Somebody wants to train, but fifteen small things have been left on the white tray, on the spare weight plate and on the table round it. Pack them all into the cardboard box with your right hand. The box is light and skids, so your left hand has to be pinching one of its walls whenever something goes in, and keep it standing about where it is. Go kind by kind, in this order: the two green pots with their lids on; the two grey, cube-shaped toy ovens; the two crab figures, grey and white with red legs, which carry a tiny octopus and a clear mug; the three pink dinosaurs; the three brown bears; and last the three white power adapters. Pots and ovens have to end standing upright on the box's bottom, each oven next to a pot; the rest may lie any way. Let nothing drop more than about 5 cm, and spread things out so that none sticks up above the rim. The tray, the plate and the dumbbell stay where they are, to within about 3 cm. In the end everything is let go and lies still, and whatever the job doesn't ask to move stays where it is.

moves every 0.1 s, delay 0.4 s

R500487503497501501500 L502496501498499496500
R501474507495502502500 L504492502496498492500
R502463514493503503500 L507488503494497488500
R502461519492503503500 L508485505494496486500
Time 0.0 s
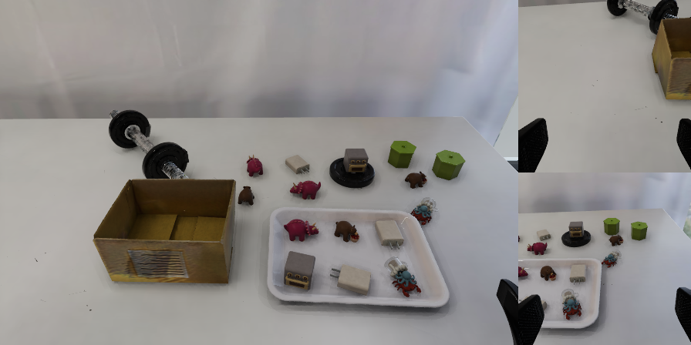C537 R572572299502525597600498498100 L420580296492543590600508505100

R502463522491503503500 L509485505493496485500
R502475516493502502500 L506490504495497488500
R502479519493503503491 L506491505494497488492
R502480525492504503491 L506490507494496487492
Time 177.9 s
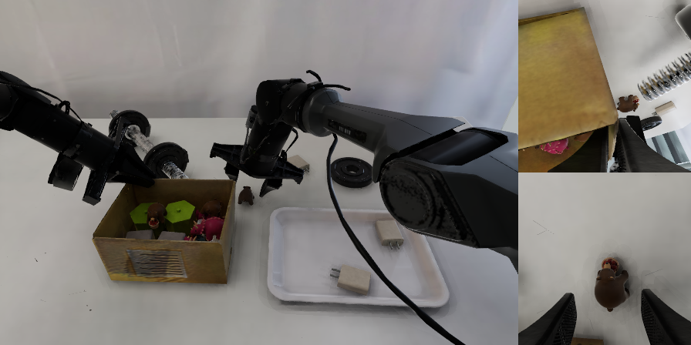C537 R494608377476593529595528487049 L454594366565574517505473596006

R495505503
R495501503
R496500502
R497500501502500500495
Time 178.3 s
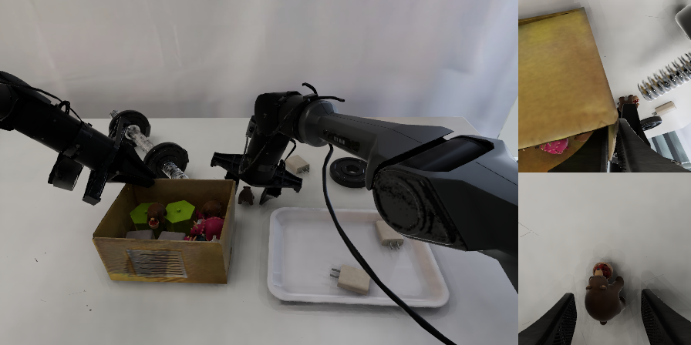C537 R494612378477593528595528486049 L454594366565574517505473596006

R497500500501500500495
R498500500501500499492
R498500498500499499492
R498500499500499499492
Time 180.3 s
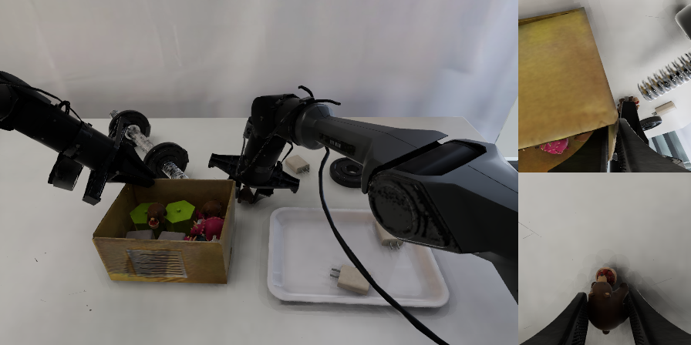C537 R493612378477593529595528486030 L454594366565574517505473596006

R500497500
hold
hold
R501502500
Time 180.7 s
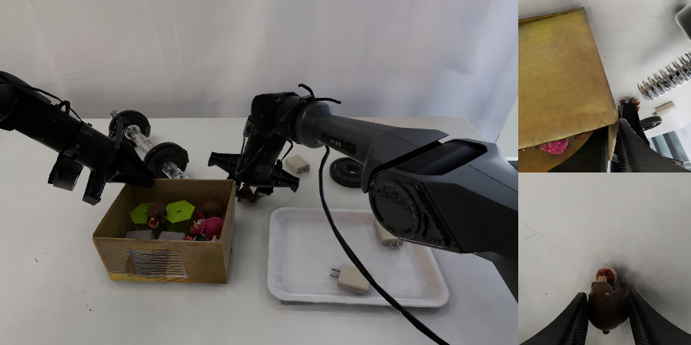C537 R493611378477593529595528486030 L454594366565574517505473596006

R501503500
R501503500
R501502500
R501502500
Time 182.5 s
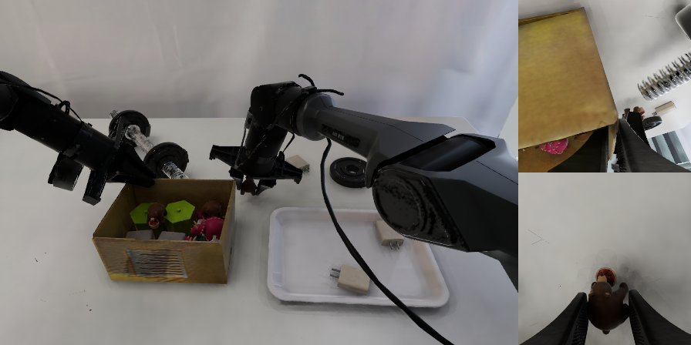C537 R495602380482591536596524487030 L454594366565574517505473596006

R478484479516500494500
R477490478514499496500
R477492475515499495500
R478493474515500496500
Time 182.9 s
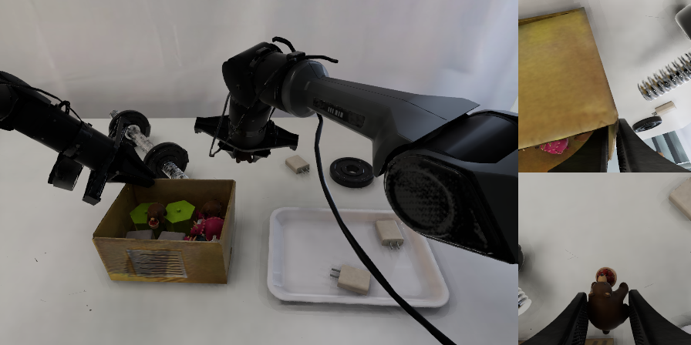C537 R492586376493583556599514491030 L454594366565574517505473596006

R473493470516500496500
R470493467516499495500
R472493469515499495500
R481503475512500496500
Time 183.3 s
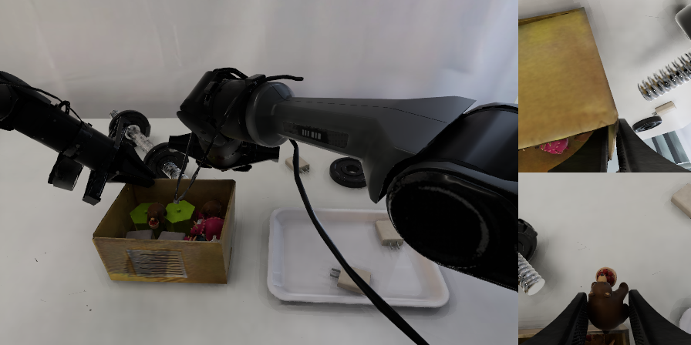C537 R486586368500574567599507492030 L454594366565574517505473596006

R489512483508501497500
R495519489506501497500
R497520491504501497500
R498518494502500497500
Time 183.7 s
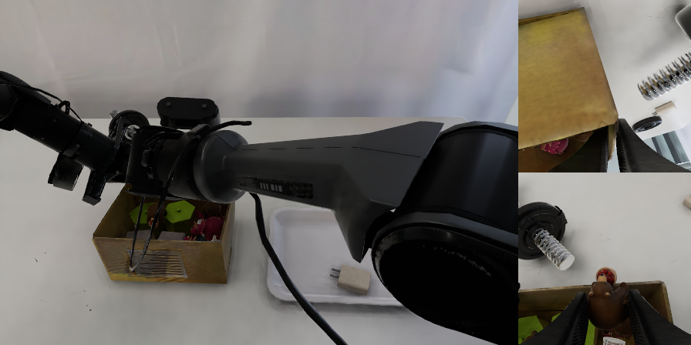C537 R475585358501562578600505496030 L454594366565574517505473596006

R499515496
R500512498
R499511498
R498511498
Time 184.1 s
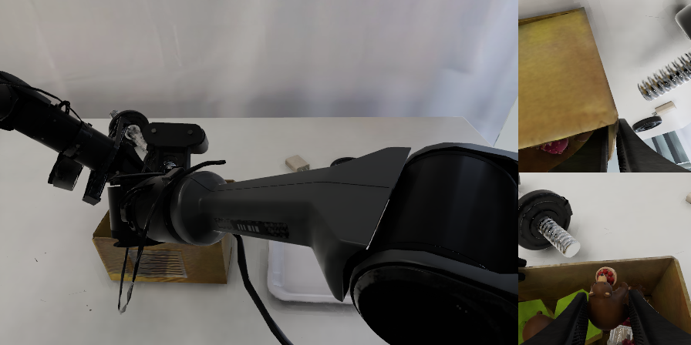C537 R474591355502558581600503495030 L454594366565574517505473596006

R498511498
R497511497
R497509497
R496506497500499499514
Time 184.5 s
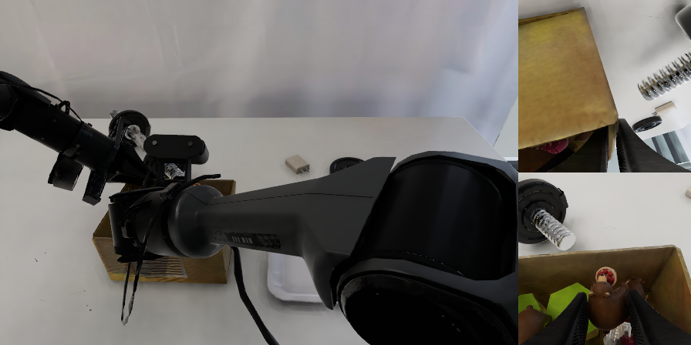C537 R474594355504558581600502494030 L454594366565574517505473596006

R496504497500499499509
R496502497
R496500497
R496500498
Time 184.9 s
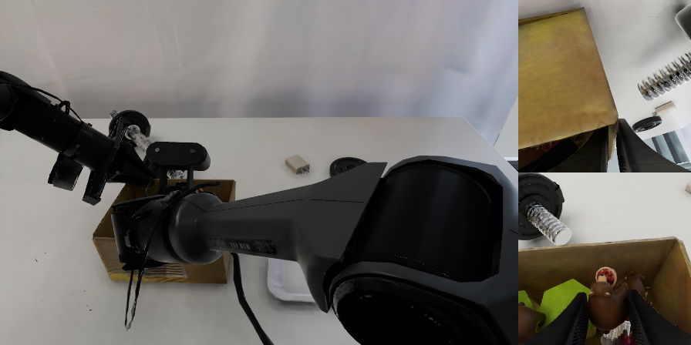C537 R475596355504558581600502494033 L454594366565574517505473596006

R497500498
hold
hold
hold
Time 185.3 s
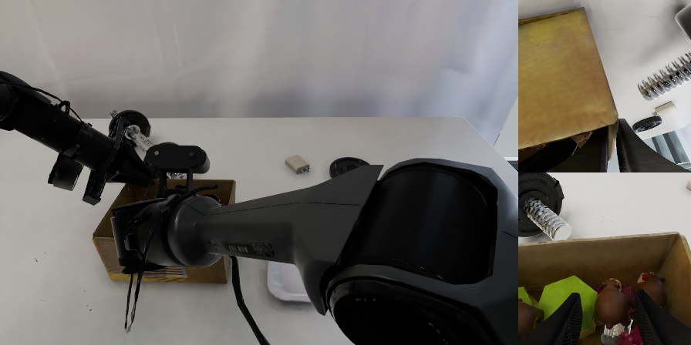C537 R474597355504558581600501494040 L454594366565574517505473596006

hold
R501488500
R501476500
R507461505500498500500
R513449509499497500500
R523459519498495500500
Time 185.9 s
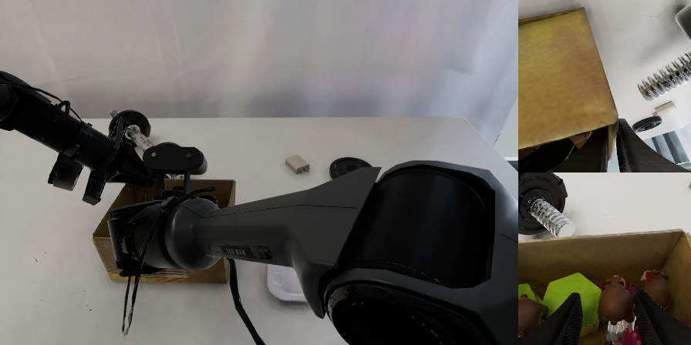C537 R474597354504558581600501495040 L454594366565574517505473596006

R531475527496493500500
R532490529495492500500
R531498529495490499500
R530500528495489499500
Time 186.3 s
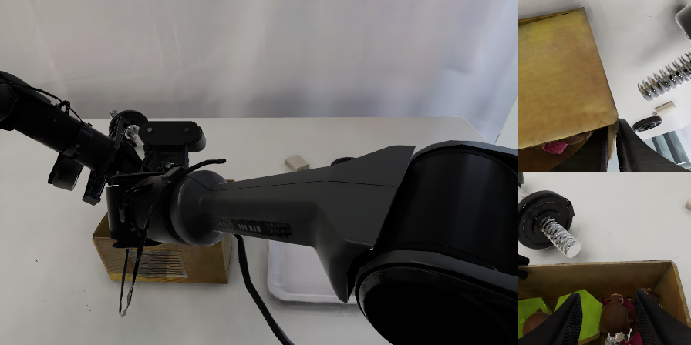C537 R476584357502558581600500498040 L454594366565574517505473596006

R529498527496489500500
R529498527496489500505
R529498528496489501505
R528499527496489501500
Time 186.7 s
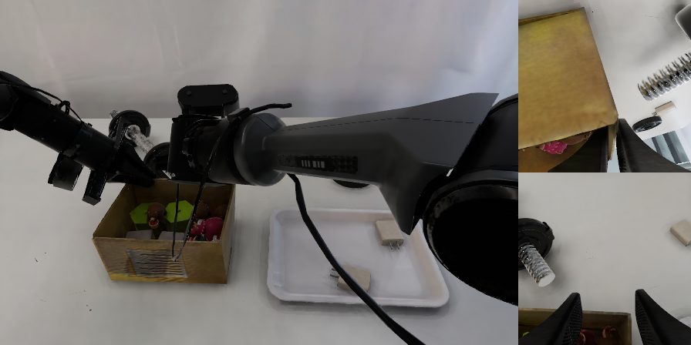C537 R487582367497562578600498506040 L454594366565574517505473596006

R528502527496489501500
R528503528496488501500
R526503529497488501500
R525508530497488501506
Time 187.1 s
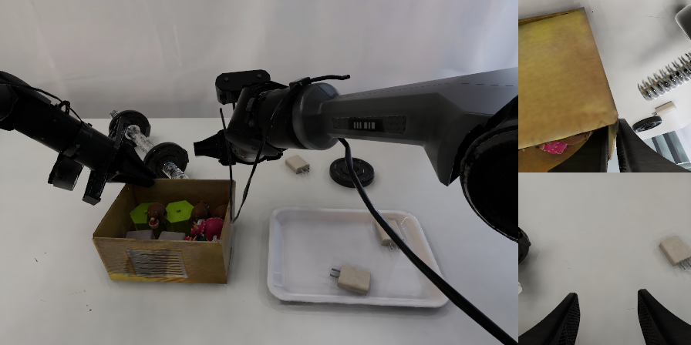C537 R496583376490566574599497515044 L454594366565574517505473596006

R525512529497489501506
R524513528497489501500
R524516526497490501500
R522517522497491500500
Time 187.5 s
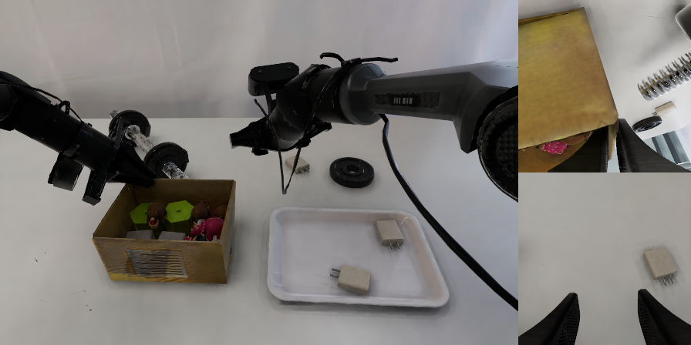C537 R507586385481572567596498529046 L454594366565574517505473596006

R518515519497492500500
R515512515498493500500
R511508511499495501500
R509506509499496502505
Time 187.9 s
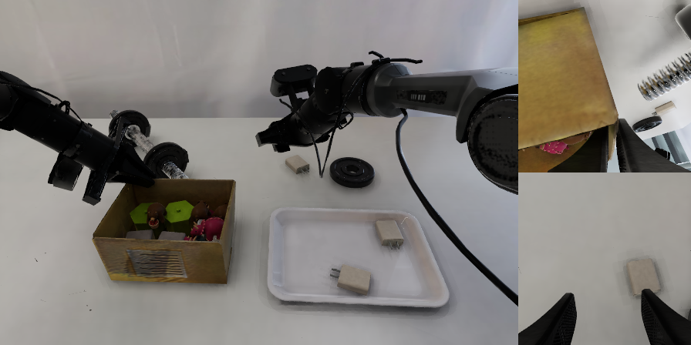C537 R514591393474574562592499539049 L454594366565574517505473596006

R508504509499497502505
R507503508
R507503507500499501500
R507502507500499501500
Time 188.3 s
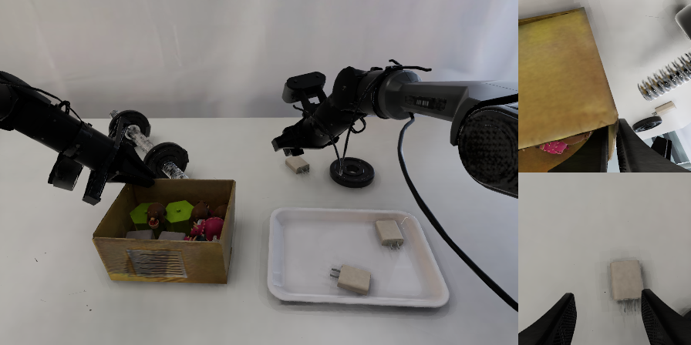C537 R519596397470576557588499547051 L454594366565574517505473596006

R507502507500498501500
R507502507
R505500506
R503499504
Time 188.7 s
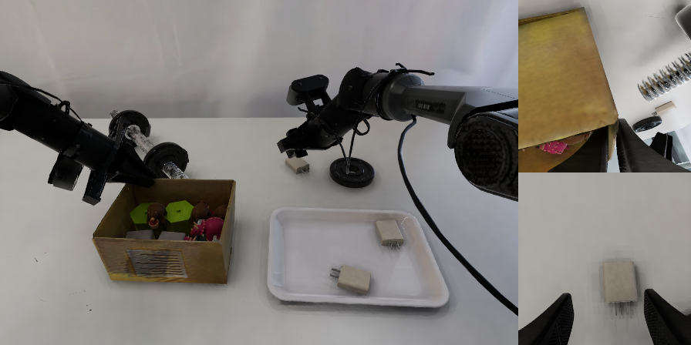C537 R521598399469577555587500549053 L454594366565574517505473596006

R502497503
R502496502
R502496502
R502496502
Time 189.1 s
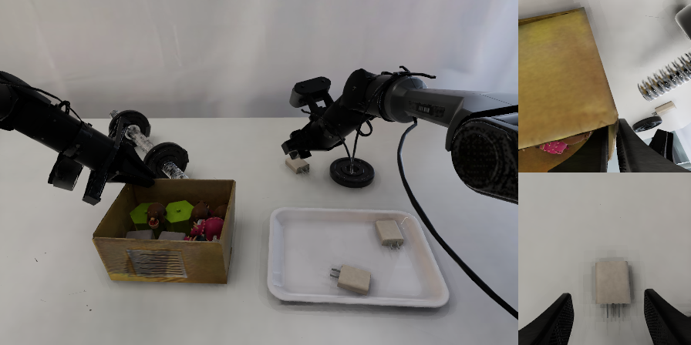C537 R522600400468578554586500551053 L454594366565574517505473596006

R502497502
R501497502
R500498501
R500498501
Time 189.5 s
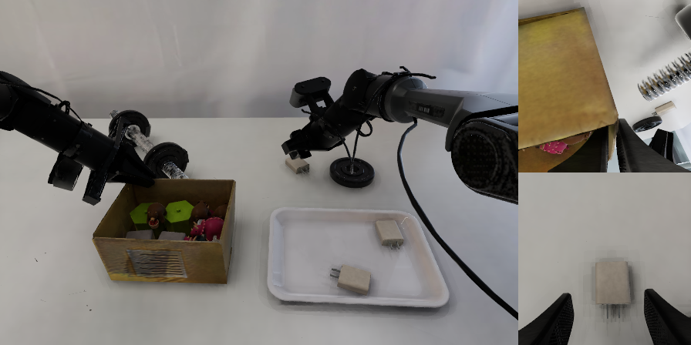C537 R522600400468578554586500551053 L454594366565574517505473596006

R500498501
R500498501
hold
hold
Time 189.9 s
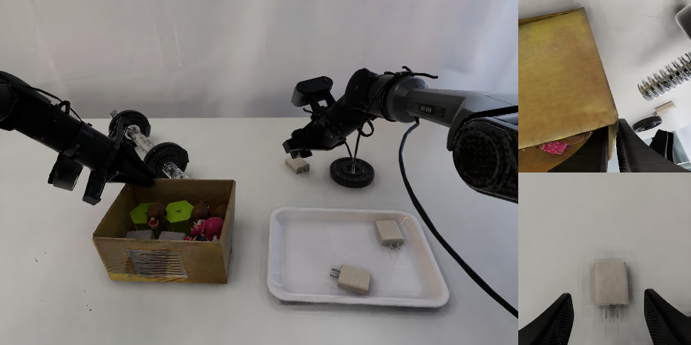C537 R523600401467577554586501550053 L454594366565574517505473596006

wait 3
R498507505
R496516509
R495525512
R494531511
R493530509
R493525508
R493520506
R493516504
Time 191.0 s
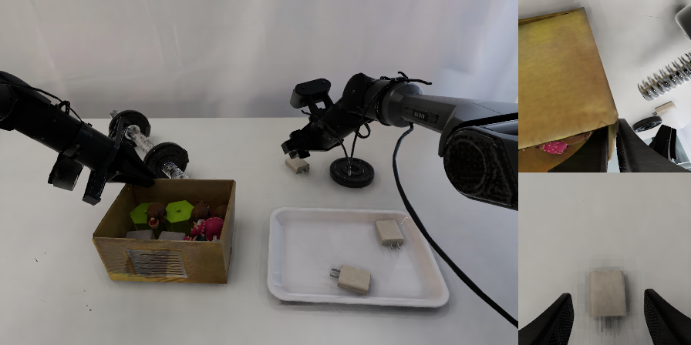C537 R522604404467576555586501550053 L454594366565574517505473596006

R494515502
R494514501
R495512500
R496509498
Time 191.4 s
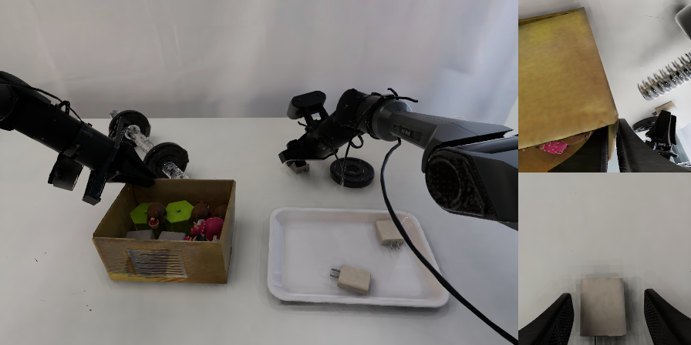C537 R521609407467576556586501550053 L454594366565574517505473596006

R497507497498500499495
R497507496498500499495
R497507496498499499492
R497507496498499499492
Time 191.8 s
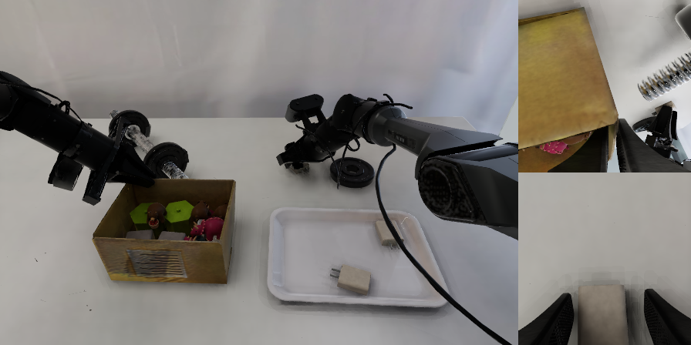C537 R520612409467576556587501550053 L454594366565574517505473596006

R497507497498499499492
R498505497498499500492
R499503498499500500492
R500501499499500500492
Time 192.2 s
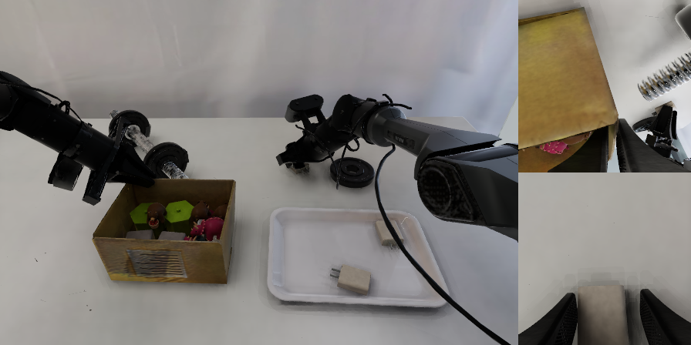C537 R520612408467576556587501550045 L454594366565574517505473596006

R500500500500500500492
R500500500500500500492
R500501500500500500495
R501500500500500500495
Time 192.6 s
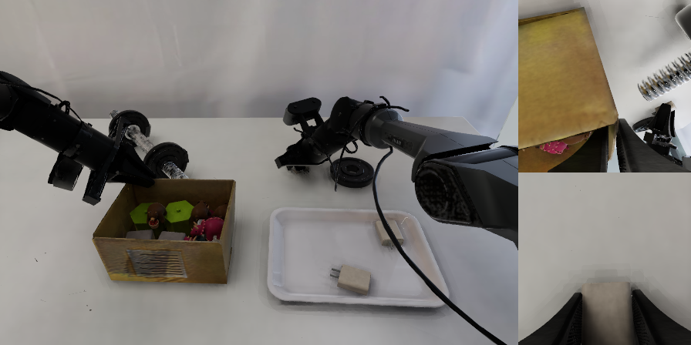C537 R519613408467577555586501550033 L454594366565574517505473596006

R501496500500500500506
R501491500
R501492499
R500493500
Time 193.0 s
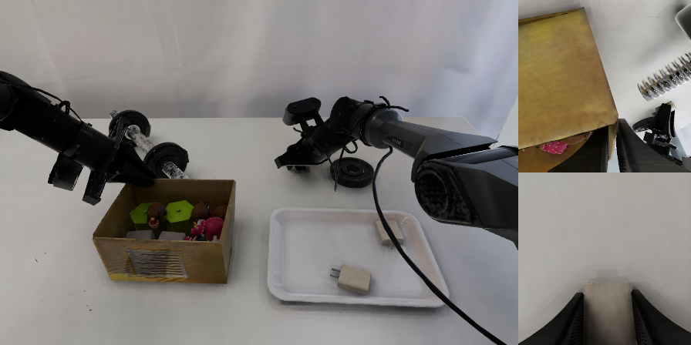C537 R519613408467577555586501550033 L454594366565574517505473596006

R500493501
R501493501
R500493501
R500493501
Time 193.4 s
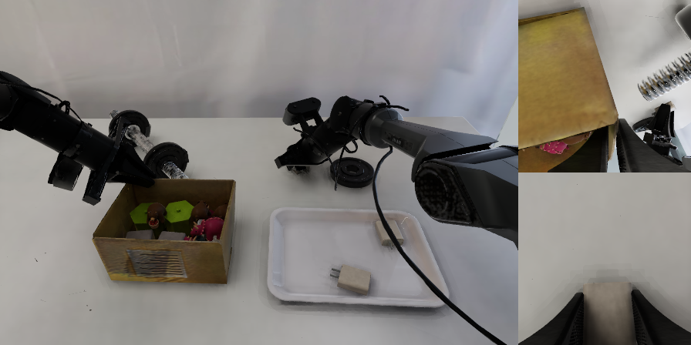C537 R519613407467577554586502550033 L454594366565574517505473596006

R500493501
R500494501
R501497501
hold
hold
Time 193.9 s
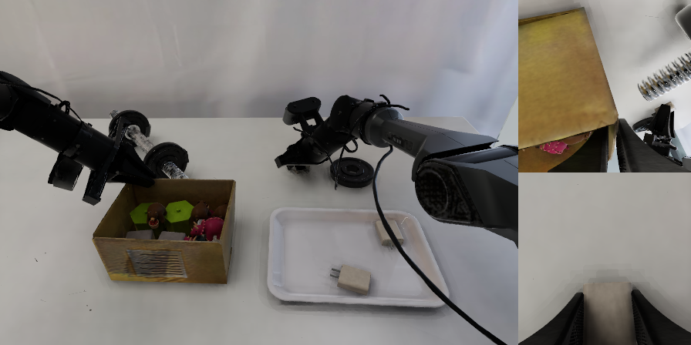C537 R519612407467577554586501550033 L454594366565574517505473596006

hold
R502488494
R503475488499499500500
R493462475498493501500
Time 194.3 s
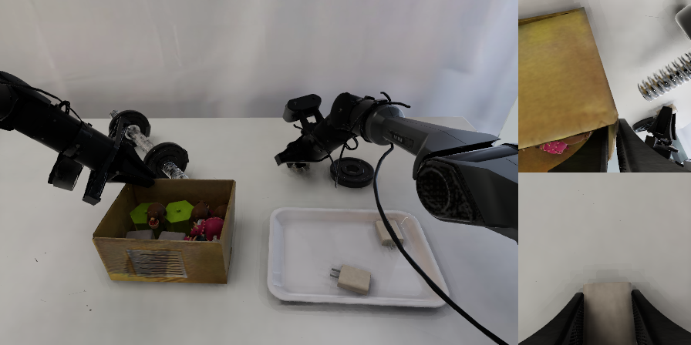C537 R519611407467577555586501550033 L454594366565574517505473596006

R481454467497488501500
R469456459496483501500
R459461454494480501500
R458473455494480501500
R460482458494482501500
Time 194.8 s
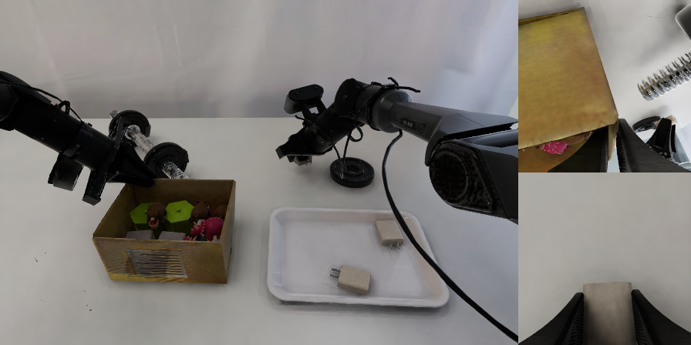C537 R519603403465578552585502553033 L454594366565574517505473596006

R464487463495484501500
R475493474496489501500
R475495473496490501500
R472496471496489501500
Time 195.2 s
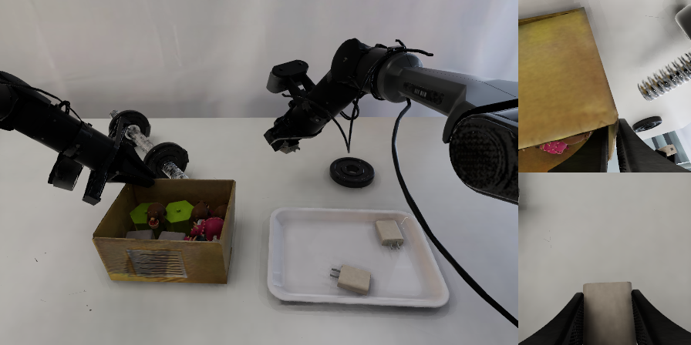C537 R508589390456580541573505568033 L454594366565574517505473596006

R468496466496487502500
R474498472496490502500
R472500471496490501500
R470501469496489501500
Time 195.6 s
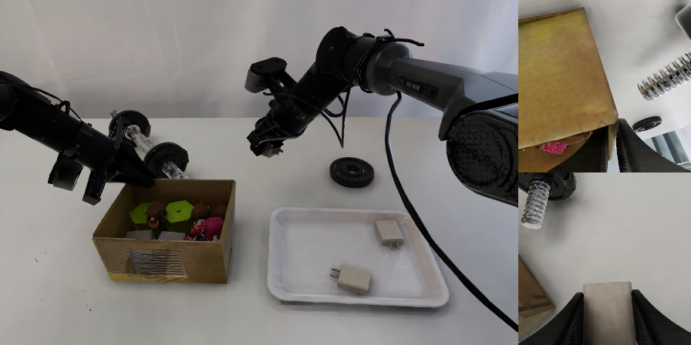C537 R499585380450581531563508578033 L454594366565574517505473596006

R468502466496488501500
R474502472496490501500
R473503471496490501500
R472503469496489502500
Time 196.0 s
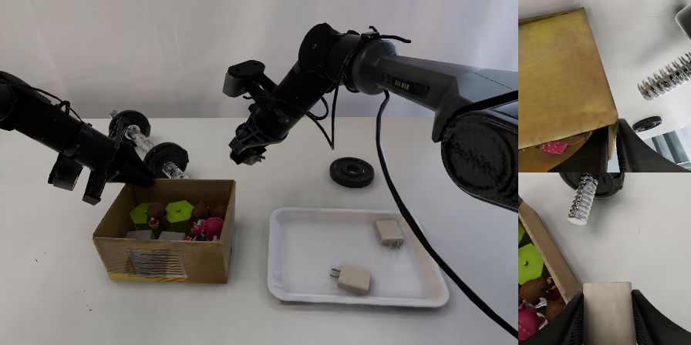C537 R490584371447582523553511584033 L454594366565574517505473596006

R468502466496488502500
R474502471496490501500
R473502470496490501500
R471502469496489501500
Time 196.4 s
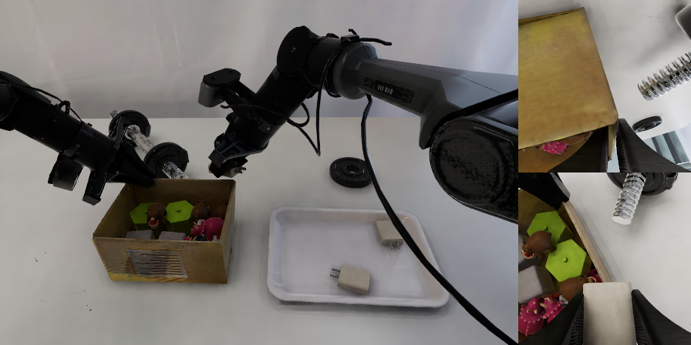C537 R483584363445582515545514588033 L454594366565574517505473596006

R467502467496488502500
R473503473497490502500
R479516478497492501500
R484525484497494501500
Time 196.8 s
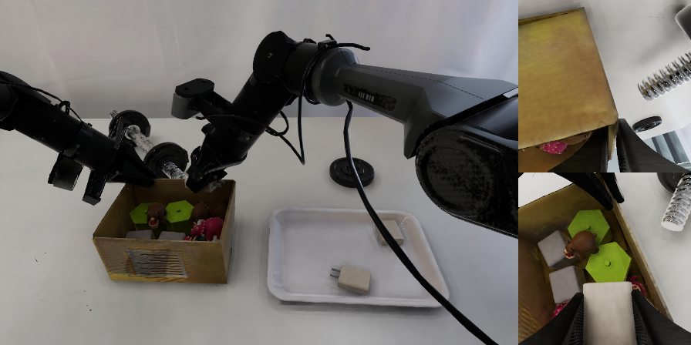C537 R475584354443582506535517592033 L454594366565574517505473596006

R487530487497496501500
R488528490498497501500
R491525494
R493521498
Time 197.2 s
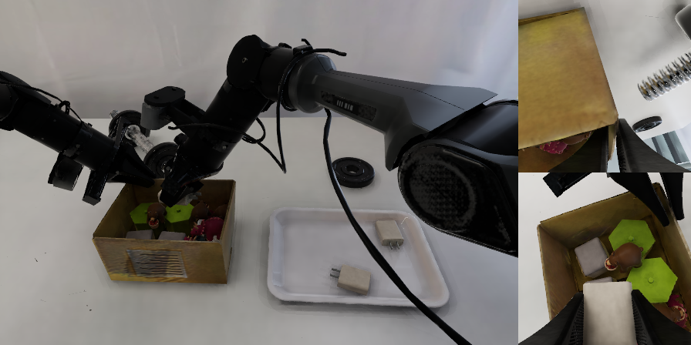C537 R467585345442581498525520595033 L454594366565574517505473596006

R495519500
R496518500
R496517499
R496516499
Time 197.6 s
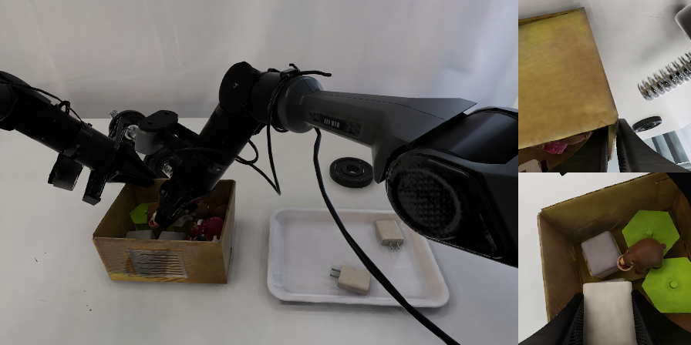C537 R465592342442581496522521595033 L454594366565574517505473596006

R496516499
R496515499
R496513498499500501514
R497510498499500501509
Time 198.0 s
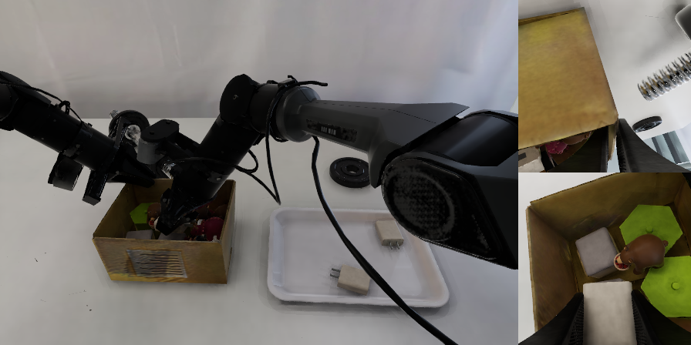C537 R465595343442581496522521595033 L454594366565574517505473596006

R497508498
R497508498
R497507498
R497507498
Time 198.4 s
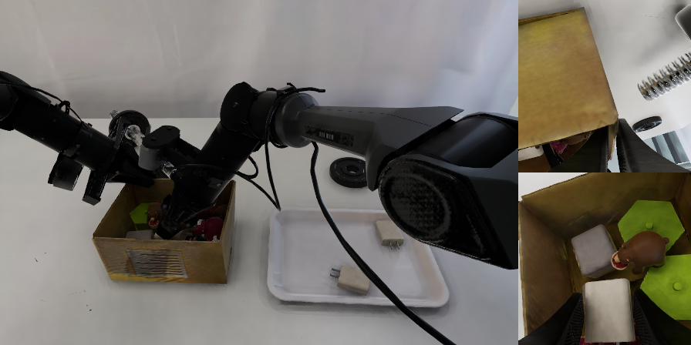C537 R465597343442581496522521595040 L454594366565574517505473596006

R498507499
R499506499
R500504499
R500501500
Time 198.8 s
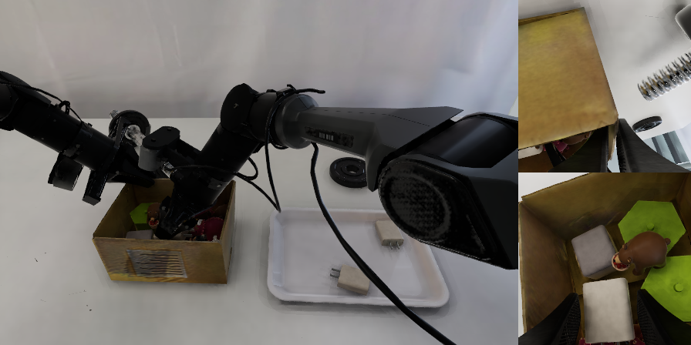C537 R464598343441581496522521595043 L454594366565574517505473596006

hold
hold
hold
R500486502
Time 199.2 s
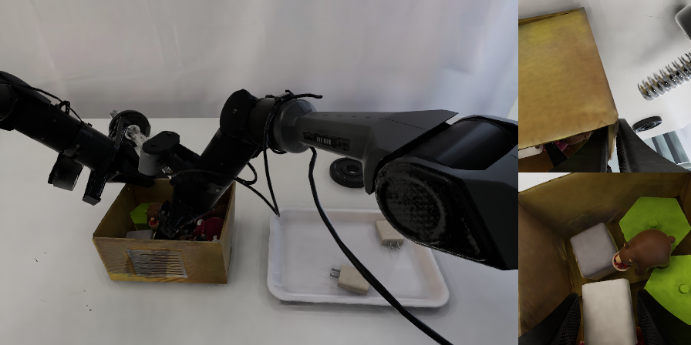C537 R464600342441581495522522595043 L454594366565574517505473596006

R501473505
R511457505499503498500
R522448504498505496500
R536459504498509494505
R545473505498512494505
R550487505498514493500
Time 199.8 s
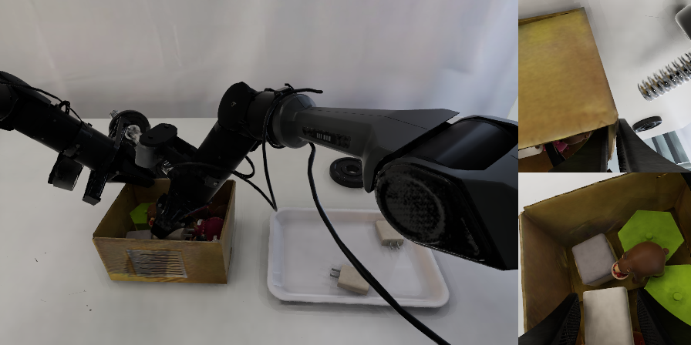C537 R463594343440580496522521595043 L454594366565574517505473596006

R537496505499511494500
R536499507499512494500
R539499507500513494500
R543499506499515494500
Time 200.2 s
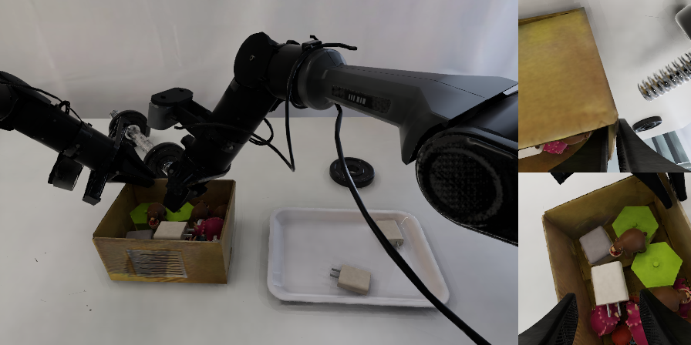C537 R473583344444583499532523592046 L454594366565574517505473596006

R546500508500517493500
R547502508499518492500
R541502507500515493500
R542503507499516492505
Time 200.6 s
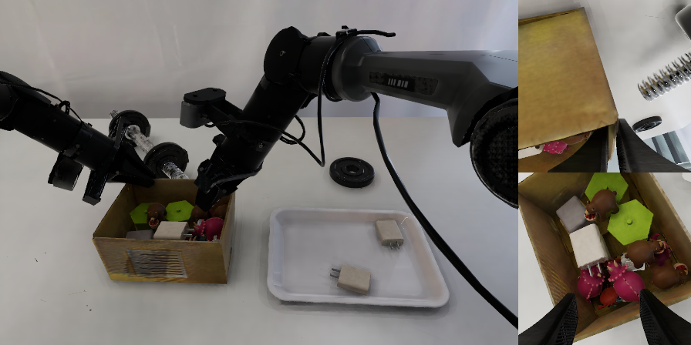C537 R486584345451587504546523586047 L454594366565574517505473596006

R545504507499517492505
R538503507500515493500
R540504507500516493500
R543505507500518492500
